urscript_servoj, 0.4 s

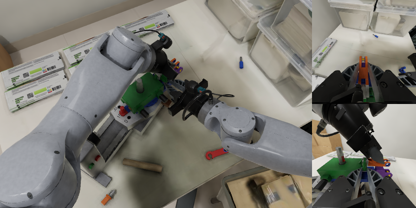R joints -102 -37 67 -114 46 2 -19, 466 -200 141, 94 24 -26, 24 -97 0, 12. L joints 14 -97 1 -42 -57 35 -31, 517 -235 144, 16 -63 -76, -97 -26 1, 22. Camera 117 23 809, 41 -21 -89, -47 -89 0
servoj([-1.7795, -0.6422, 1.1653, -1.9939, 0.8073, 0.0284, -0.3315]) # right
rq_move(219) # right
servoj([0.2459, -1.6958, 0.0192, -0.7400, -0.9971, 0.6049, -0.5373]) # left
rq_move(188) # left

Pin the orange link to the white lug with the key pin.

rq_move(255) # right
servoj([0.2229, -1.7497, 0.0468, -0.6757, -0.9847, 0.6419, -0.5733]) # left
rq_move(142) # left
